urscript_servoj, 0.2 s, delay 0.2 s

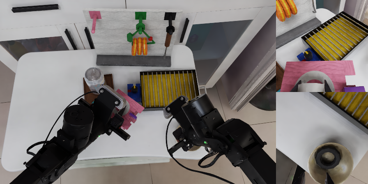R joints 34 87 87 -68 0 -2, 288 -125 133, 24 15 -96, 58 -82 2, 25. L joints -33 74 62 -10 3 6, 354 65 173, 67 -52 -53, -61 -79 0, 27. Camera 158 12 761, 38 0 -93, 1 -100 0
servoj([0.5889, 1.5124, 1.5105, -1.1862, -0.0013, -0.0398]) # right
rq_move(182) # right
servoj([-0.5754, 1.2997, 1.0893, -0.1799, 0.0451, 0.0967]) # left
rq_move(176) # left

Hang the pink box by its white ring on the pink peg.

rq_move(180) # right
servoj([-0.4916, 1.3606, 1.3039, -0.3365, -0.0922, 0.0119]) # left
rq_move(255) # left
